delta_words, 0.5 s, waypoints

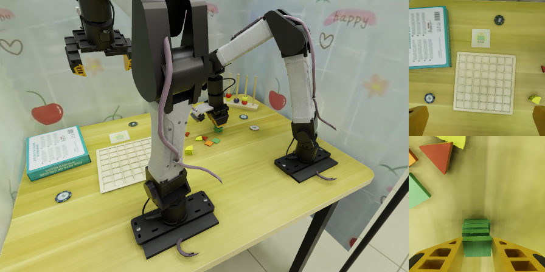R 51 436 743, 8 100 6, -47 -2 88, 24. L -250 163 552, -25 88 40, 87 2 50, 94. Camera 474, 0 56 83, 100 0 0

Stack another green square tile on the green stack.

R right 2 down 2 near 1 tipaway 0 close 3 L right 0
